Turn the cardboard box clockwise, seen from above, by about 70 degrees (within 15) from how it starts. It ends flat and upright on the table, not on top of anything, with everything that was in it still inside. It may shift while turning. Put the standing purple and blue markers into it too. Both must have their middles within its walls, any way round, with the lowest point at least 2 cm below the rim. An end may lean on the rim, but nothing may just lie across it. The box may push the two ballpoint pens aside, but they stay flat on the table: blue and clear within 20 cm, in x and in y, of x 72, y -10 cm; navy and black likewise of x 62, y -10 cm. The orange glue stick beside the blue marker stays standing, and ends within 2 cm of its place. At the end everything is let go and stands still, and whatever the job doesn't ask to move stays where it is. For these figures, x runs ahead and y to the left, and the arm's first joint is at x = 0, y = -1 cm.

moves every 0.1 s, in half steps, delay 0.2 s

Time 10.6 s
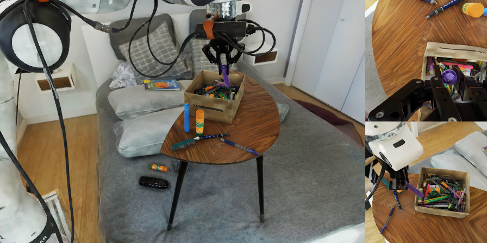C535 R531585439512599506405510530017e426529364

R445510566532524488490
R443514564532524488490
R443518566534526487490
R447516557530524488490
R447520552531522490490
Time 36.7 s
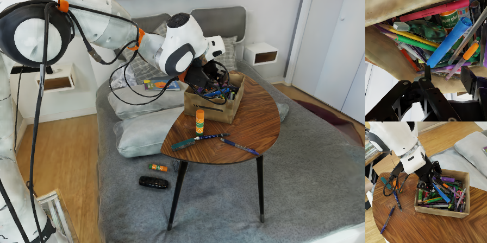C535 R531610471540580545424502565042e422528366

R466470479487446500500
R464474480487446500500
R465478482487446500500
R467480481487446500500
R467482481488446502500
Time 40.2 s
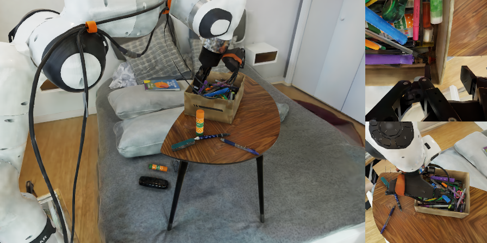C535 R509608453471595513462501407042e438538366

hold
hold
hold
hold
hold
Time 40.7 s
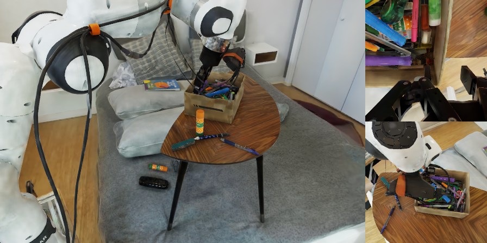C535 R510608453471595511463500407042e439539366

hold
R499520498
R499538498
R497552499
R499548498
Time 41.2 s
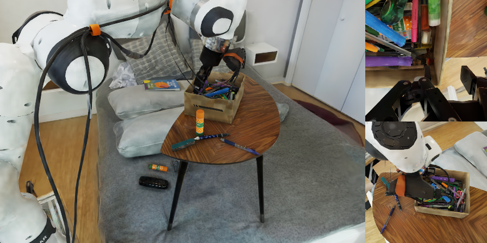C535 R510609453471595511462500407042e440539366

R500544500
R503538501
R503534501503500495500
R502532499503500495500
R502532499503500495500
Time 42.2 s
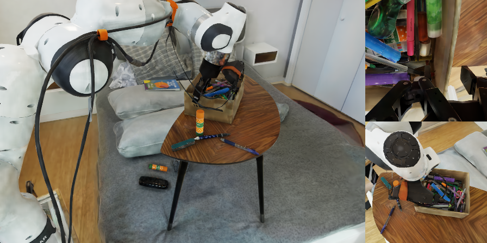C535 R509619453469594511461498408042e441540366

R504512499503498495500
R504510499503498495500
R504510499503498495500
R501508497503498495500
R501504496
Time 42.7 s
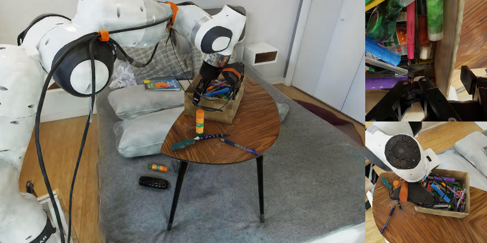C535 R510621453469595511461498408042e441540367

R498500494
R498494492
R498494494
R499494496
hold
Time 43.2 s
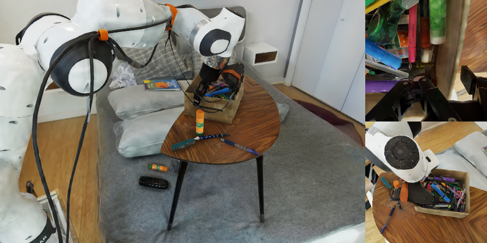C535 R510622453471595512462500407042e441540366

hold
hold
R501504502
R499502504
R499502504
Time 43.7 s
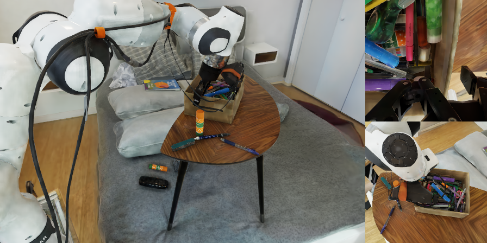C535 R510622452471595511462499407042e440539366

R499500504
R499500504
R499500504500500500460
R499500504500500500460
R499500504500500500460
R501500504500500500471
R503500501500500500481
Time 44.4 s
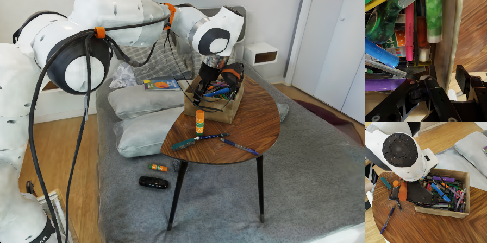C535 R510622452471595511462499407024e440539366

R503500501500500500491
R501500497501500502494
R501500497501500502494
R501500497501500502494
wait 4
R500490500500502500494
R499480504500504500494
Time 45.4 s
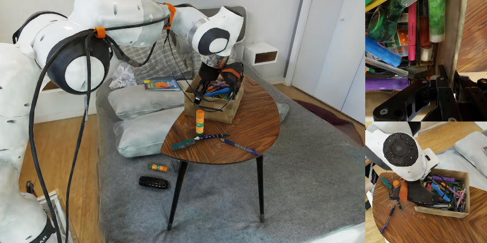C535 R510622453472595512462500407006e440539366

R497478516500514500494
R492476528500524500494
R487476544500536500494
R482476556500546500494
R483478564501552497494
R487478565501554496494
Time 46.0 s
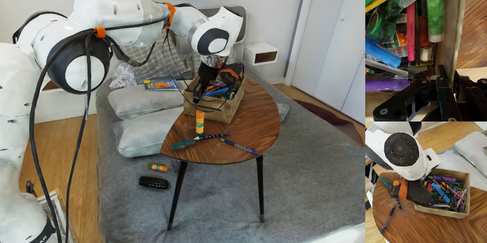C535 R508622455471595513455499411006e439539367

R490478562500556494494
R488478562502556493494
R486478563502556493494
R485478564502556493494
R485478564502556493494
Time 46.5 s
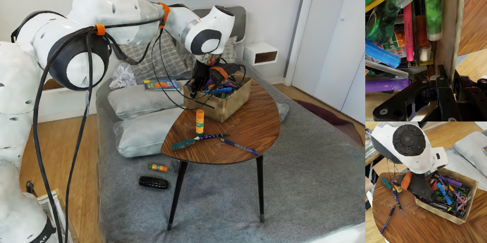C535 R506622465475595520432497427006e438539369

R486478563503556495494
R488478562503554495494
R492478561503554495494
R497478562503556495494
R501478563503556495494
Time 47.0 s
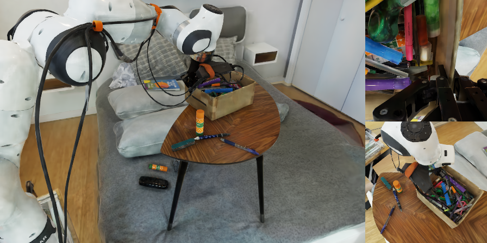C535 R504622476482595526413497450006e435538372

R507478563502556493494
R514480563502554493494
R519480561500554494494
R523480560500550494494
R523480553502542493494
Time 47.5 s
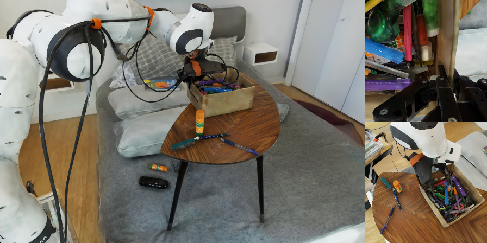C535 R504621485490595529403497478006e433539376

R524480549501536491494
R525480545501532491494
R525480538501528491494
R522480537502524493494
R522480535502520493494
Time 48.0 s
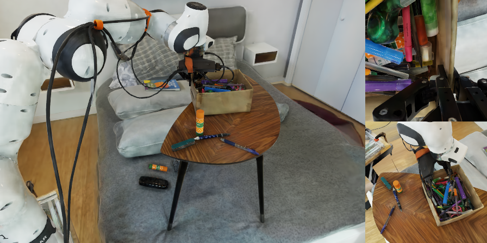C535 R505621491496595529400496498006e432541379

R520486529504516492494
R518492524501512491494
R515496520501510491494
R514496519501510491494
R514496519501510491494
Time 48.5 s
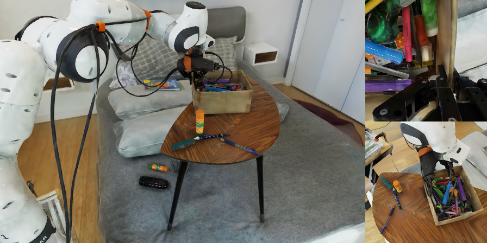C535 R506621493498595530400496505006e432542381

R514496519501508491494
R514496519501508491494
R514496519501508491494
R514496519501508491494
R513496515502506493494
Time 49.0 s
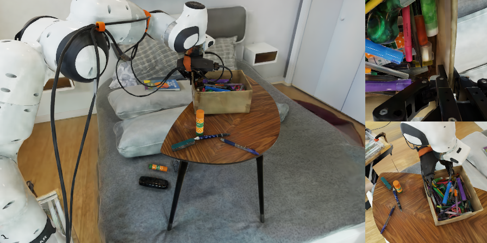C535 R506621494498596530400497505006e432543381

R510496512503504495494
R506496506
R505496503
R503496501
R502496499
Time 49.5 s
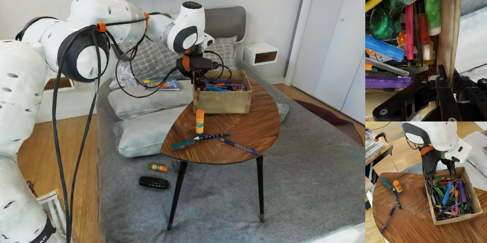C535 R508621496503595530400500508006e432543382

R502496499
R499496498
R499496498
R499496498
R499496498
R499496498
R499496498
R499496498
R499496498500500500540
R499496498500500500540
R499496498500500500540
R492506494497498503531
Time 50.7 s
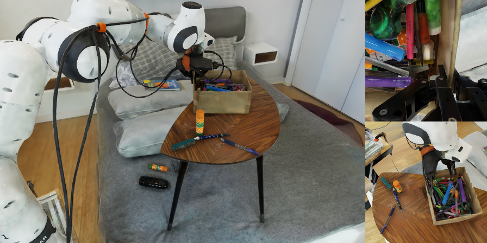C535 R508621496504595531400501509012e432543382

R485514492495498504522
R483516493495498504512
R483516493495498504500
R486514494
R491508497
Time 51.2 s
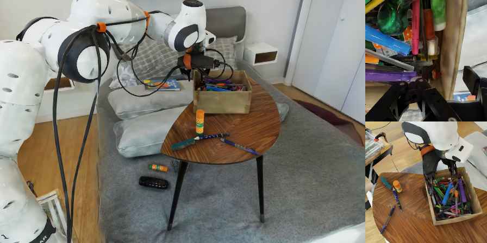C535 R509620496504595532400501509048e433543382

R496504499
hold
hold
hold
hold
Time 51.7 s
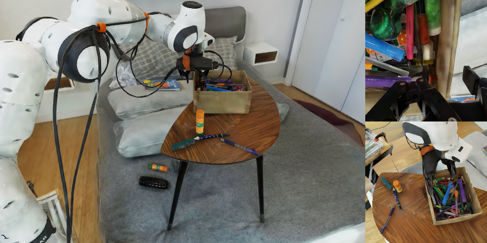C535 R508621496503595530400500508047e432543382

R500476500
R499452498
R496420495
R495396491
R485384480
R480384471
R483420474
R490452480
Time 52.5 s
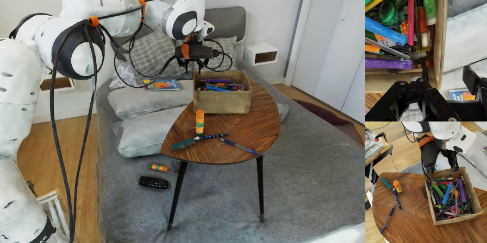C535 R507608494503595530400500508047e430540380

R496482489
R500500494
R501504496
R501502496
hold
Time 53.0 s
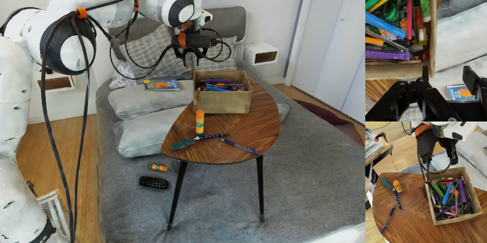C535 R505599492503595530400501508047e428537378

hold
hold
hold
R496498501
R496498501
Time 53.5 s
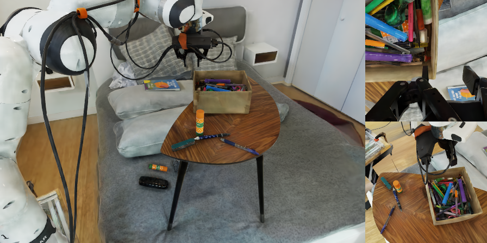C535 R505600491503595529400501509047e428537377

hold
hold
hold
hold
hold
hold
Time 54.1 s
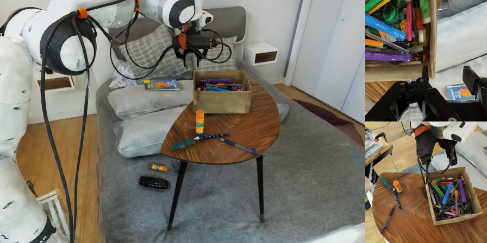C535 R505600492503595530400500509047e428537377

hold
hold
hold
hold
hold
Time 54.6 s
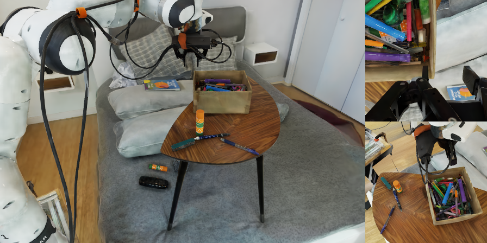C535 R505600491503595530400500509047e428537377

hold
hold
hold
hold
hold
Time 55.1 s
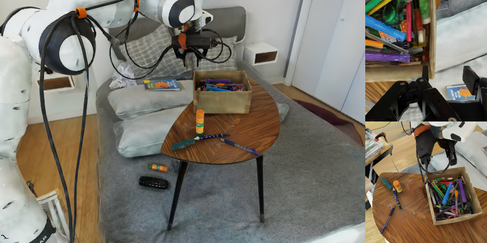C535 R505600491503595530400500509047e428537377

done
